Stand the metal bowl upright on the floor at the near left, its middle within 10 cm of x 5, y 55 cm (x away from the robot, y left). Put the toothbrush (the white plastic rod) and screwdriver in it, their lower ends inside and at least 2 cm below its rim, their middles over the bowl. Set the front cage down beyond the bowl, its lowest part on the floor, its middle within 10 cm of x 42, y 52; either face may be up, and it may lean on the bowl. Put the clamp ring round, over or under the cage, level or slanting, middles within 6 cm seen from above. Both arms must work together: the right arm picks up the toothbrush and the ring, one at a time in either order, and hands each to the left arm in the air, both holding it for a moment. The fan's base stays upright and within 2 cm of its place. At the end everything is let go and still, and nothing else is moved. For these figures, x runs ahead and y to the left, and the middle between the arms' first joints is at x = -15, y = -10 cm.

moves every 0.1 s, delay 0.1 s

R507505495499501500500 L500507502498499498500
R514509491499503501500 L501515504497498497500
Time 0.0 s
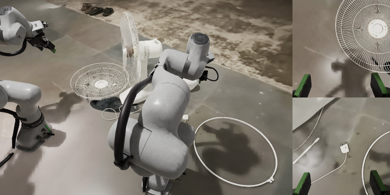C543 R560664458511590541594503467090e501614322 L344660528514588546596499471090e315615381

R532521478498506502500 L501534510493496493493
R550532467496510503500 L503550516490493489493
R563540458495512503500 L504563521487491485489
R570545455495512503500 L505570524485490484495
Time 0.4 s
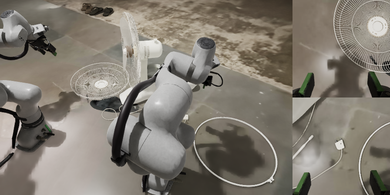C543 R568670451511592538592506461090e499613324 L344669530517590541596493475082e315611385

R572547454495512503500 L506573525484490483490
R573548454495513503500 L508573526484490483495
R573548454494513503500 L507574527484491484490
R574548453493513503500 L506574528484491485495
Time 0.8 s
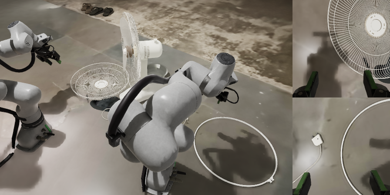C543 R588683438511594533585508448090e498607331 L345690535529591529596473488072e314599403

R573548451493513503500 L504573530484491485489
R573547448492513503500 L502572532485491486494
R571547444491513504500 L500571534485492488490
R568547441491513504500 L498570534486492489495
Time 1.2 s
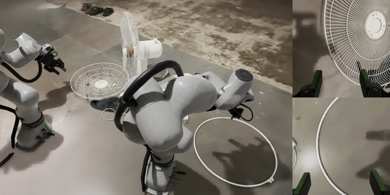C543 R609699422511596527574510434090e508597344 L347714540547587516588452505061e315590434

R565548437491514504500 L496557531489494493494
R561548434491514504500 L496544527492497496500
R555548432491515504500 L497525522496499499500
R552547431491515505500 L499512517
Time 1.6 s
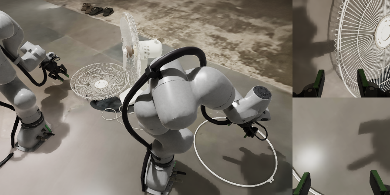C543 R622711405509598520564509424090e520591355 L347728545551585510584448515054e325589455

R548547429490515505500 L501502512
R546547425490515505500 L503497508
R544547422488515504500 L503495505501500497500
R544548418487515504500 L504495504501500497500
